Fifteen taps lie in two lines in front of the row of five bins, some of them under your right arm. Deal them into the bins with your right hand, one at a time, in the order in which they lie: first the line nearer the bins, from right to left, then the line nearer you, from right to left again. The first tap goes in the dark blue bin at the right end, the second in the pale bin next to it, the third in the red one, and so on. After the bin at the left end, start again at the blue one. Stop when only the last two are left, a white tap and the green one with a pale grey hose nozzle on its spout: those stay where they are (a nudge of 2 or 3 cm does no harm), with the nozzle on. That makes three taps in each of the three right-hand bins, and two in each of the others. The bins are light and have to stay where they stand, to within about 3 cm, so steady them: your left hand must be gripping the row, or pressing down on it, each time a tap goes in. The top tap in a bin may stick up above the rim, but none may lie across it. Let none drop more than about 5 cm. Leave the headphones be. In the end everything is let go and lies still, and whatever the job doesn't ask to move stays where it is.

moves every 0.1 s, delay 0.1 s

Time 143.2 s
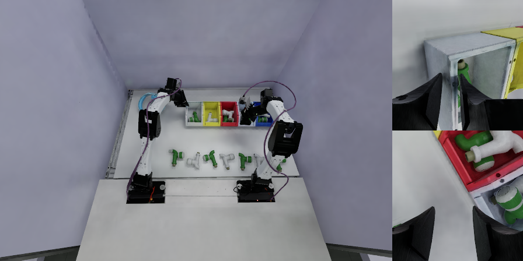C559 R573712391438574527553514584048 L486725437550574545584445497022

R534505472495520493500
R534507470495521493500
R534507469495521493500
R534508468494521493500
R534508469494521493500
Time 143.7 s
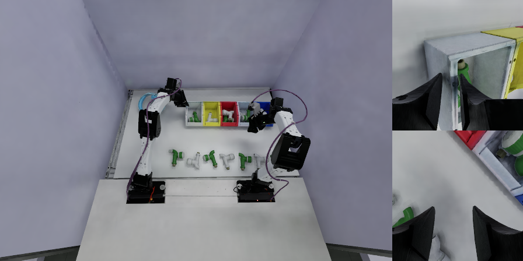C559 R584712377450578537571513569048 L486725437550574545584445497022

R534509469494520493500
R534510467494520493500
R534510466494520493500
R534510465493520494500
R533511465493519494500
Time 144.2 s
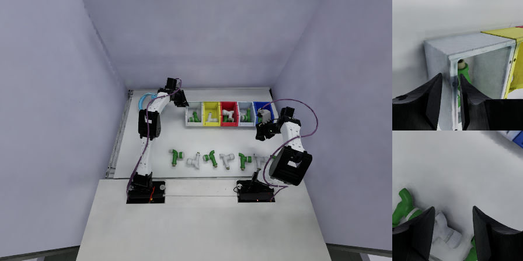C559 R595713365466583545586509550048 L486725437550574545584445497022

R532513463492518495500
R531514461491517496500
R530514459491516496500
R530514459491515496500
R528515459492513496500
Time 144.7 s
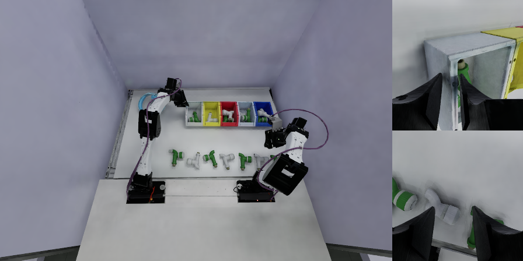C559 R607715352481586548596505528048 L486725437550574545584445497022

R528515459492511496500
R527516459492510497500
R526516462493508497500
R518514471493505498500
R514514475494501499500
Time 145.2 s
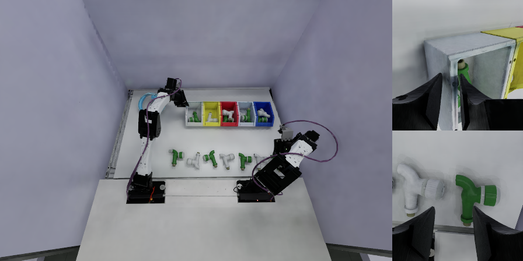C559 R618719339494588547600502510048 L486725437550574545584445497022

R511513479495499500500
R511514478495499500500
R508514480496499502500
R504513486496497503500
R502513489496497503500
